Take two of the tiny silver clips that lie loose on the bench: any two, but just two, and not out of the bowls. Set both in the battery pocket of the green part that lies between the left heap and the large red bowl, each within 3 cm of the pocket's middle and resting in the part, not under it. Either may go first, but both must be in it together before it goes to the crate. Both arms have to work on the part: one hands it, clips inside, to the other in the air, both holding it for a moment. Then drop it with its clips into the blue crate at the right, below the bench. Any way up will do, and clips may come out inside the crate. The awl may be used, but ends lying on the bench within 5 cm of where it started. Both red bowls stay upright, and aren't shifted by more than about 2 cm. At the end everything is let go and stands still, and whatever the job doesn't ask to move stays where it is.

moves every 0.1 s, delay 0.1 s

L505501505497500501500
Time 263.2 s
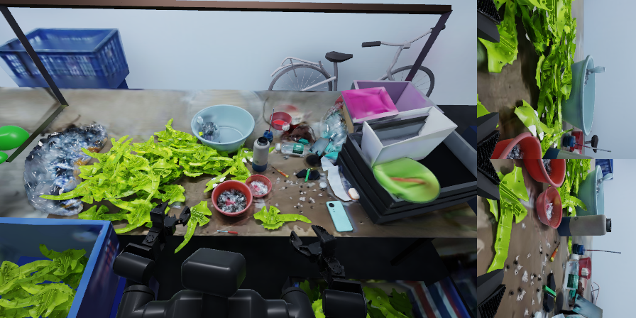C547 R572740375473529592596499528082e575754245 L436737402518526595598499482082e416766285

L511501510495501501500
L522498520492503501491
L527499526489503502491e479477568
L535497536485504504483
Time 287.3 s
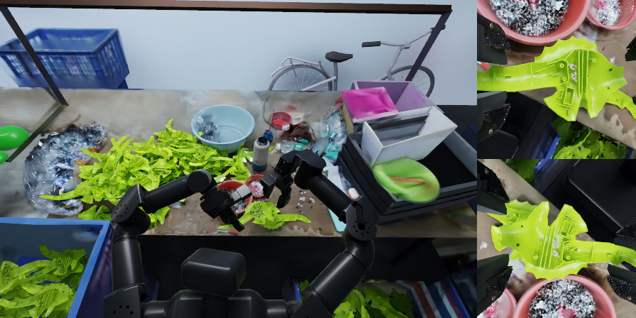C547 R543734399484598485433500574051e596675334 L505742379535592517546499411034e415688352

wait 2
R500505500
R500510500
R500514500
R500516500
R501514499
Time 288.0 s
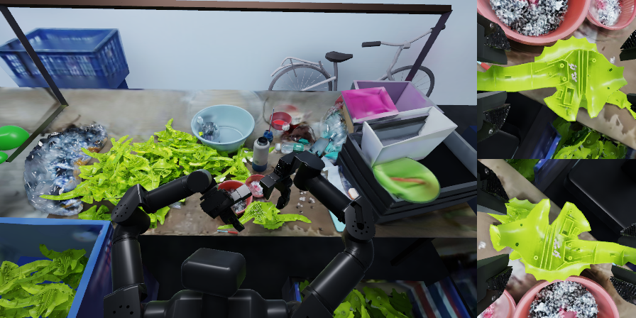C547 R543738399484598486433500574051e596676334 L505742379535592517546499411034e415688352

R501511499
R500507499500500500492e499494499
R500505499500500500492e499493499
R501501500500500499482
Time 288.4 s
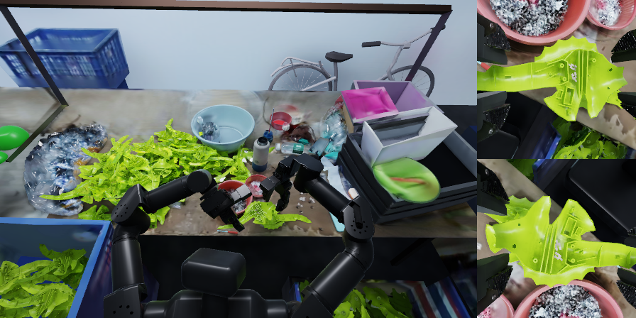C547 R543742399484598485433500575048e596676334 L505742379535592517546499411034e415688352

R500500500500500500486
R499499500500500500490
hold
hold
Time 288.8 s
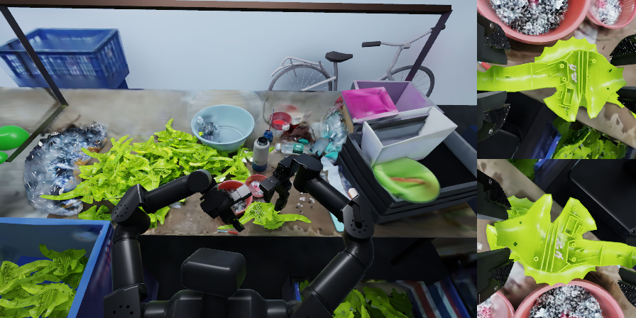C547 R543742399485598485433501575035e596675334 L506742379536592517546498411034e415688352

hold
R500500499500500500507
R500500499500500500490
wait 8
L500500501501500500522
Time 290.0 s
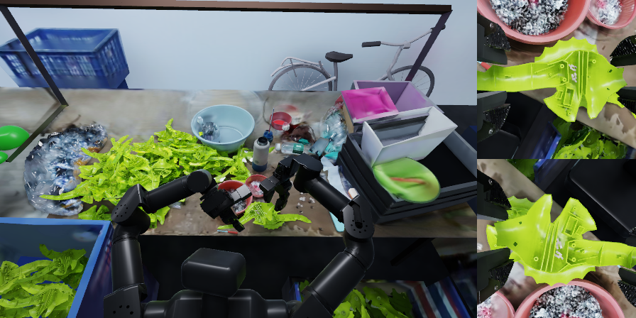C547 R543742399485598485434501575035e596675334 L505742379535592517546499411034e415688352

L500500501501500500522
L501500499500500500517
L501500496499501499508
L501500497
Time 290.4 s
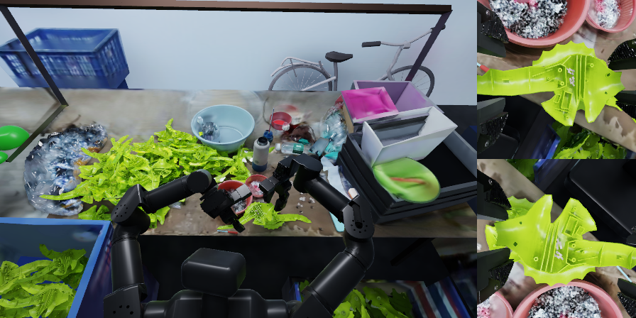C547 R543742399485598485433501574035e596675334 L505742380535592518546500411053e415688352

L500500498
hold
hold
L500493499
L499486499
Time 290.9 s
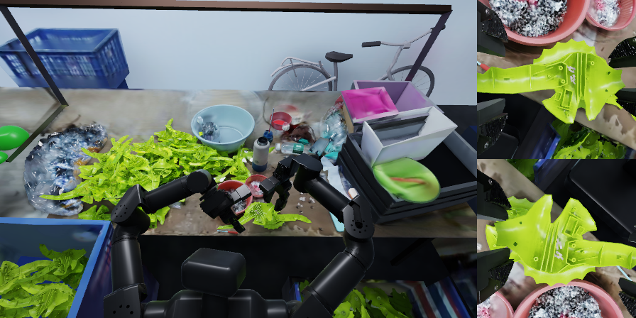C547 R543742399485598485433501574035e596675334 L505741379536592518546499411054e415687352

R504500497 L497474499
R508500493 L495468499e497464494
R516500485500498500490 L495469501501499501506e497464493
R521500480 L494474503501499501506
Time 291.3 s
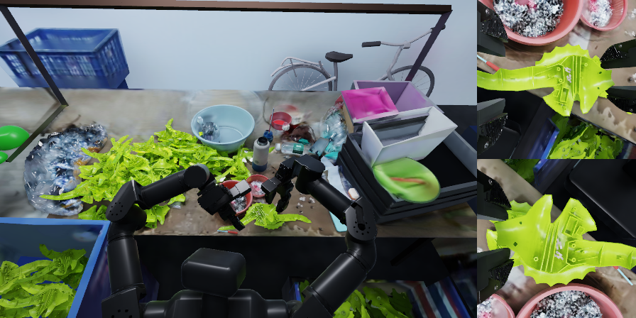C547 R545742397485598485433501574035e599675331 L505731378536592517545498411054e414679351

R529501472501498500490 L496484502500499500505
R534501466501497500490 L498489501
R540501460500496500490 L499495501e499487496
R544501457500496500490 L499498501e498488496
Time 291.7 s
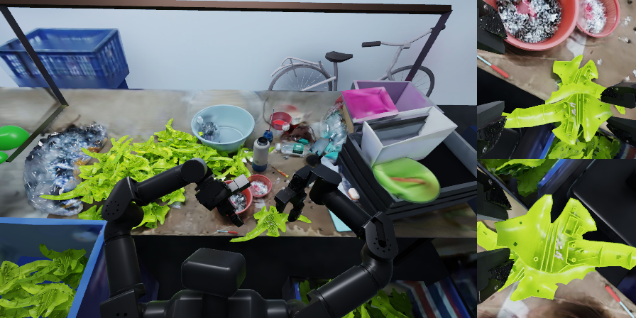C547 R558742384485598485431501572035e609678318 L504725378536592517546498411059e414673349

R545501456500496500490 L498500502
R544501456500496501490
R545501456501496501490
R546501456501496500490 Le499491497
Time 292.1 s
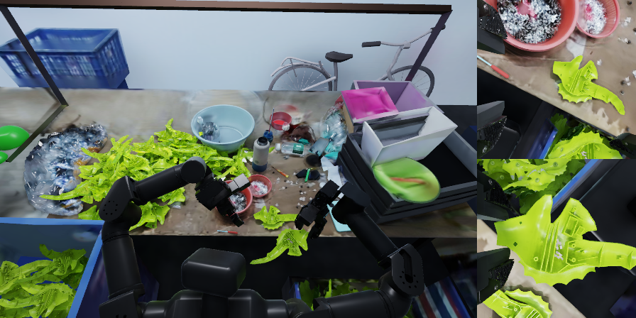C547 R577743365486598483427501568035e619686298 L503725378536592517546499411059e413670349

R544502458501496500490 Le499490496
R544504459501496500490 L498499502
R553511452500495499490e502486450
R561516447500496498490e499482450
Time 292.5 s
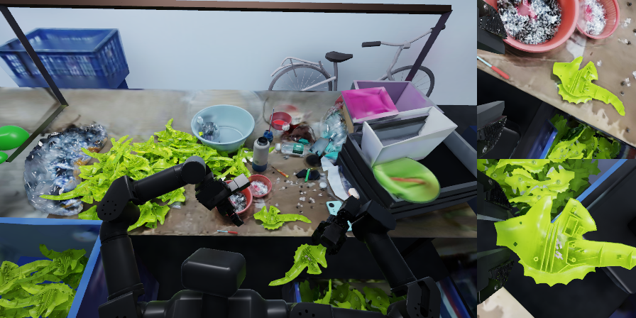C547 R593745348486598484423499564035e622692281 L503725378536592518546499411059e413668348

R553525456499497499490
R543533464499495500490 Le499489495
R538542468499493500490 Le499488495
R535547471499492500490e500497500
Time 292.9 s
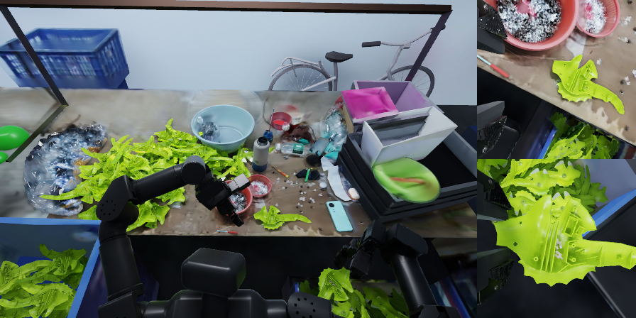C547 R614756330489598483418501557035e621688267 L504725378536592517546498411059e413667347

R529553477499491501490e501502509
R526555480499491501490
R519558487499491501490
R516559492500492501490 Le500490496
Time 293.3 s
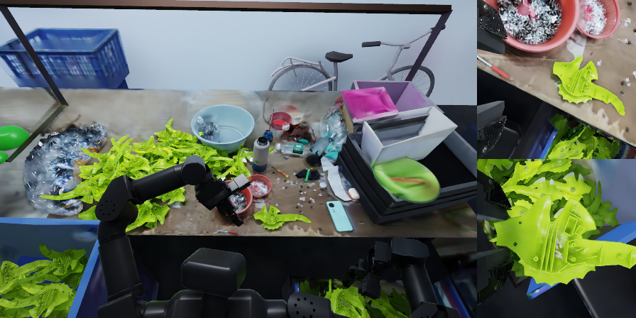C547 R626779320492598481411501545035e621691270 L503725378536592517546499411059e413665347

R512560495500492501490 Le500489495
R511560494500492501490
R510560494500491501490e500501524
R511561492499491501490e499501529
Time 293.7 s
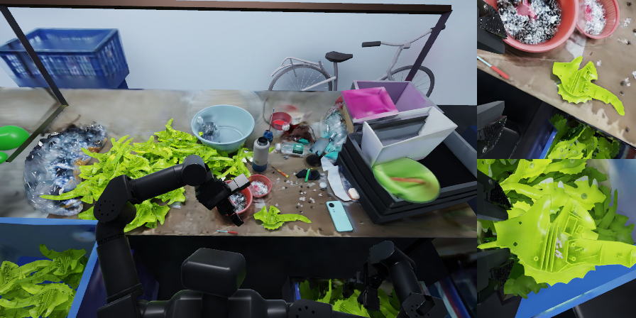C547 R633805318494598481406501534035e622697277 L503725379536592518546499411059e412663346

R512563487498491501490
R516563485498492500490
R515556485498492499490 Le500491496
R514550486498493499490 Le500491496
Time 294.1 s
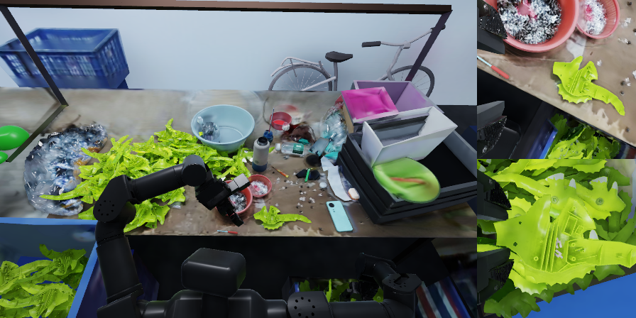C547 R637830316495598481402499522035e620701291 L503725378536592517546498411059e412663345

R512540488498495499490
R511531489498496499490
R508520493499497500490
R505513495
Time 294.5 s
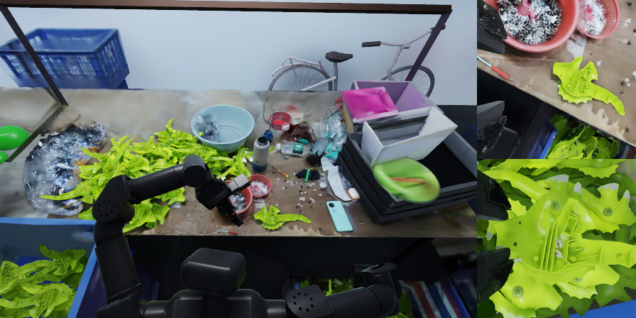C547 R641845313497598479401500515035e617709301 L503725378536592518546499411059e412661345

R503506497e499506498
R500502498e501503496 Le501494497
Le501495498
hold
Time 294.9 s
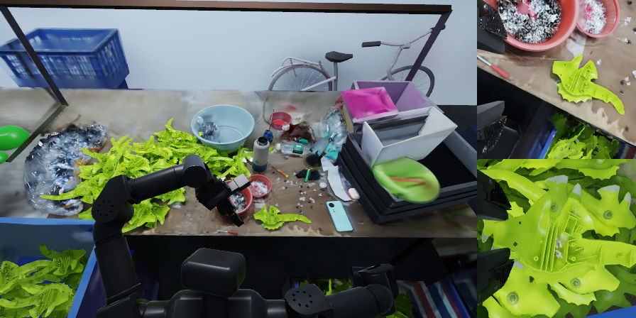C547 R642848312497598479401500514035e616712301 L503725378536592517546498411059e412660344

hold
hold
hold
R499500500500500500523
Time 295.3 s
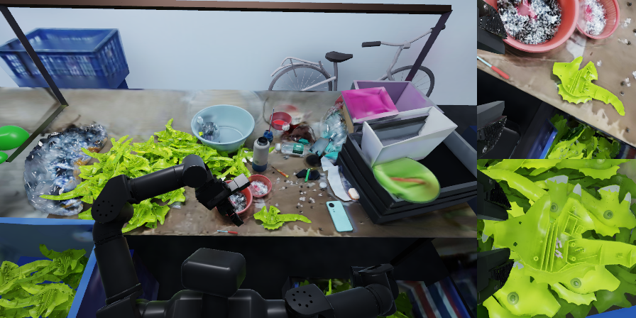C547 R642848312497598479401500514035e616712301 L503725378536592518546499411059e412660344

R499500500500500500523
R499500500500499500518
R500500500500499500508
hold
